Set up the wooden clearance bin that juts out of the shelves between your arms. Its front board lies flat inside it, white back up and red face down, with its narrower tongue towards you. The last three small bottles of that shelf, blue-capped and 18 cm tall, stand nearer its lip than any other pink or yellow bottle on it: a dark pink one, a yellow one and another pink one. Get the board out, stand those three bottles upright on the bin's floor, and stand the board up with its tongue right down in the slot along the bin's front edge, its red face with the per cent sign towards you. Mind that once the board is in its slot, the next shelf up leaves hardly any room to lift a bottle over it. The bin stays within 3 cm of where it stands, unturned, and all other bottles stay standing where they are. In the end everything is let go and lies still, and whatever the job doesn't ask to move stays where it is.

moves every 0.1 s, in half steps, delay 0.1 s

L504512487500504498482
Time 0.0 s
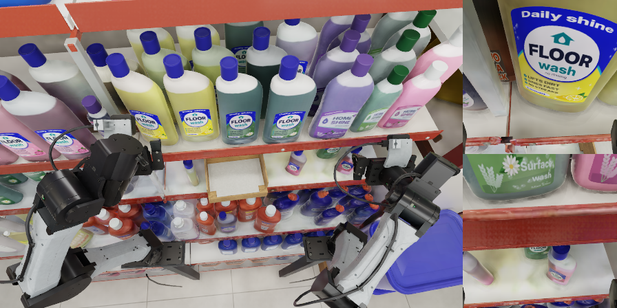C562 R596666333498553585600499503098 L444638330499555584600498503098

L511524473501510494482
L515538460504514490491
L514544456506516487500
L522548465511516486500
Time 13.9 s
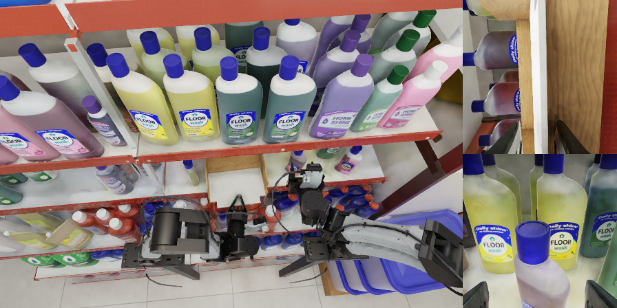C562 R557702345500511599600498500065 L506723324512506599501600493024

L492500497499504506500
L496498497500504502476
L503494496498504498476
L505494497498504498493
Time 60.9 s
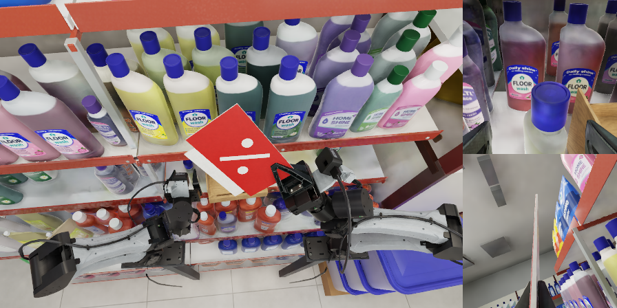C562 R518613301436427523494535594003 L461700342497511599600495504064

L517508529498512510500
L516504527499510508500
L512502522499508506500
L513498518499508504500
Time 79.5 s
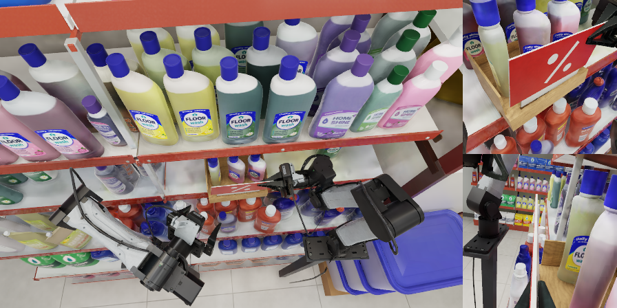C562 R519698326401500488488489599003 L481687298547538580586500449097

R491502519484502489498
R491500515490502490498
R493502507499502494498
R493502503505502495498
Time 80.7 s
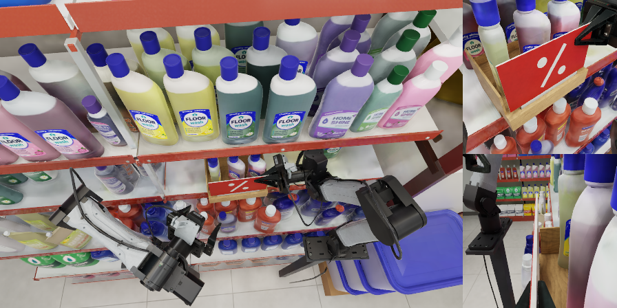C562 R517701329401507487487502599003 L481687298547538580586500449097

R499516496506504499498
R499512496506504499498
R499512496506504499498
R498512498507504497498
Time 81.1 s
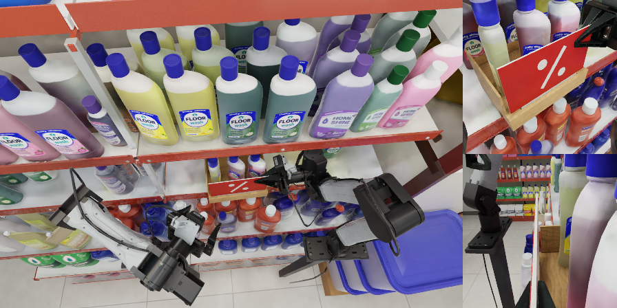C562 R517702329401507488488501599003 L481687298547538580586500449097

R496510497505502497498
R498506500
hold
R498504502
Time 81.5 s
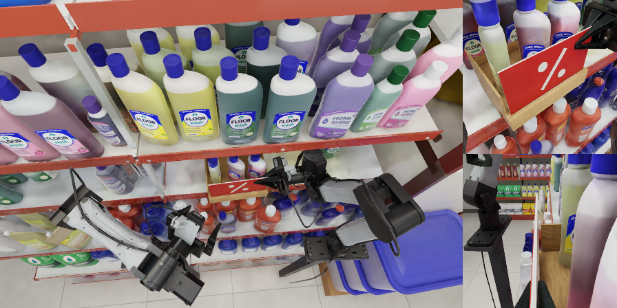C562 R517702329401508487487499599003 L481687298547538580586500449097

R500504502
R499504504
R499502504
R499502504
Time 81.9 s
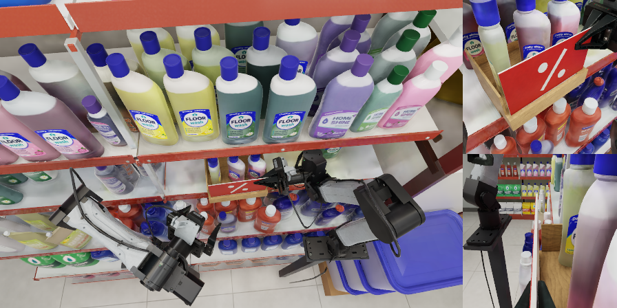C562 R517702328401508487487498599003 L481687298547538580586500449097

R499502504
R499502504
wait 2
R500502502498502500514
R500502500498502500512
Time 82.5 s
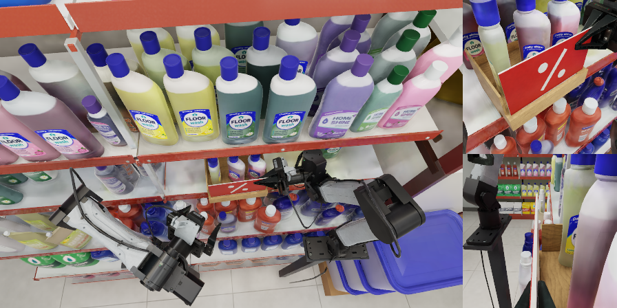C562 R517703328401508487487499599005 L481687298547538580586500449097

R522500502500504500508
R543490509502506502500
R563484511506508503500
R573480510509506506500
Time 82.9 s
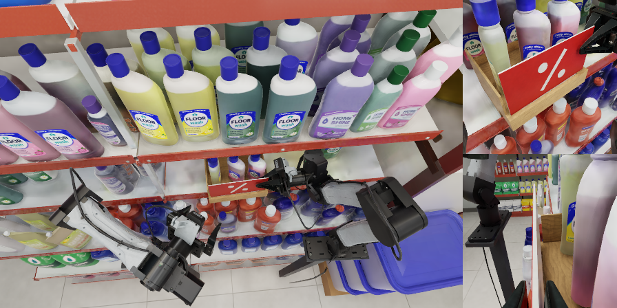C562 R521705329401511492492507599014 L481687298547538580586500449097

R554474503517500509500
R544468491521504510516
R540470480519508507516
R533472483515508507508
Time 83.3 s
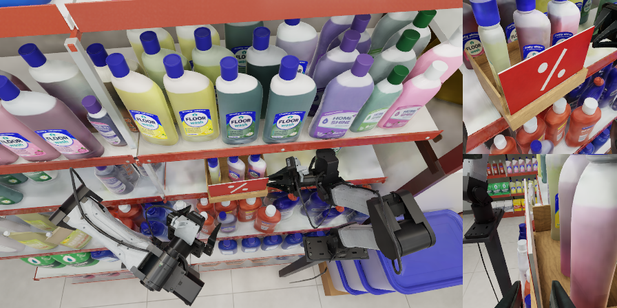C562 R529704328401510498498505600029 L481687298547538580586500449097

R529474487513510506531
R526478488510512504531
R524476488508514503516
R521478495508514503500
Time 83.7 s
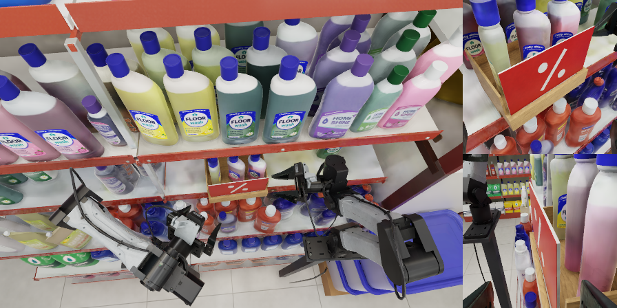C562 R533702324400509503503502600059 L481687298547538580586500449097

R518482503506514503500
R518486503504514503500
R520484501504514503500
R520484499504514503500
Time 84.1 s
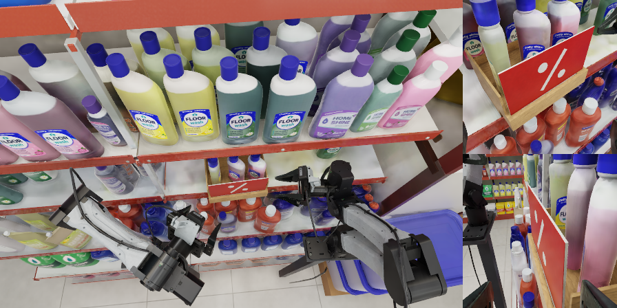C562 R534701323401509509509501600059 L481687298547538580586500449097

R516484503506512501500
R511486506506510501500
R508486512506508501500
R508488512506506503500
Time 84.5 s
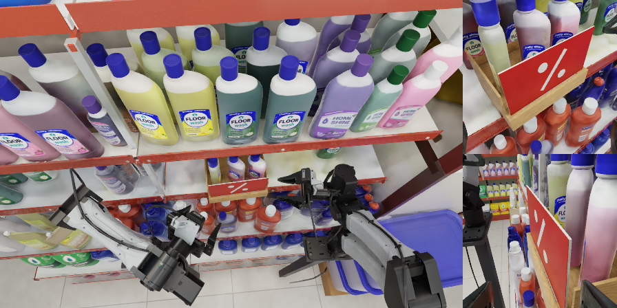C562 R535700322401509512512501599059 L481687298547538580586500449097

R509490510506504503500
R507488507506504503500
R505490505
R504494503
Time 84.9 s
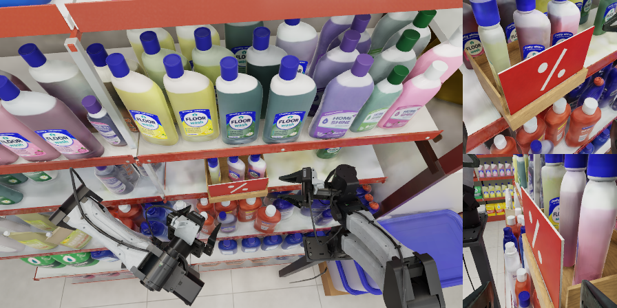C562 R536700323401509514514500599059 L481687298547538580586500449097

R502494502
hold
hold
hold
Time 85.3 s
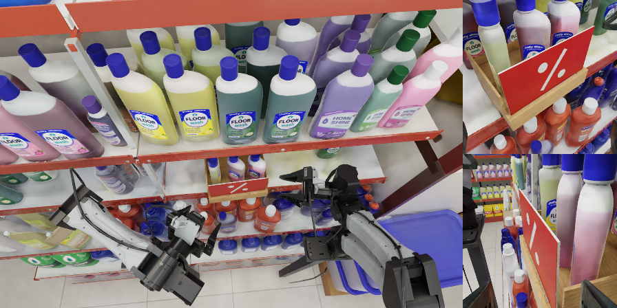C562 R536699323401508515515500599059 L481687298547538580586500449097

hold
hold
hold
hold
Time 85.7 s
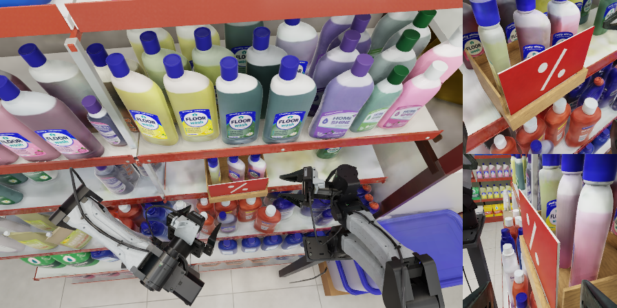C562 R536699323401508515515499599059 L481687298547538580586500449097

hold
hold
hold
hold
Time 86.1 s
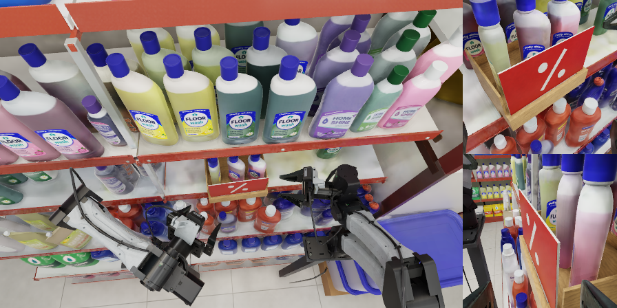C562 R536699323401508515515499599059 L481687298547538580586500449097

hold
hold
hold
hold
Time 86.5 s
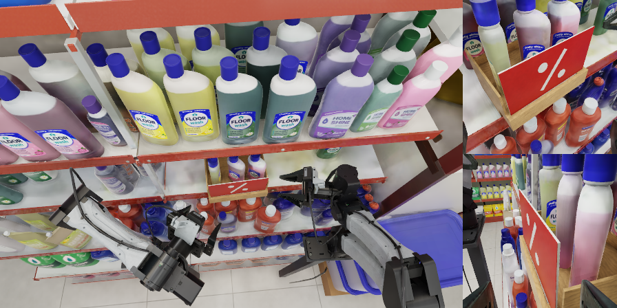C562 R536699323401508515515499599059 L481687298547538580586500449097

done
